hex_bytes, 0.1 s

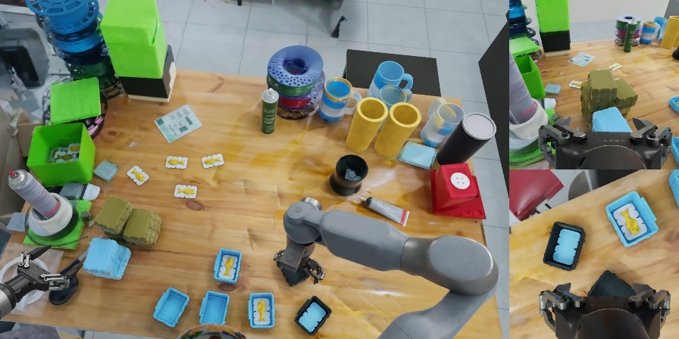R 148 1165 282, 6 98 -20, -89 14 43, 102. L -469 1010 299, 38 59 71, 89 -2 -46, 103. Camera 1233, 2 88 48, 100 -2 0

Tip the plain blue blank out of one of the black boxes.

8956E98167719378AF012800800800800800800000
